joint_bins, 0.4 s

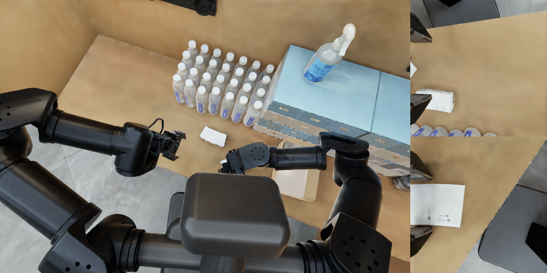R joints -60 -36 109 -113 48 -17 67, 232 -67 6, 1 0 -100, -30 95 0, 67. L joints -113 55 -135 -147 -137 -51 15, 291 154 163, 14 -22 -96, 93 -31 21, 72. Camera 111 37 962, 28 2 -96, 8 -100 0

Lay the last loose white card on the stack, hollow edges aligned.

126 126 127 123 126 128 131 129 128 128 128 128 128 128 128 174
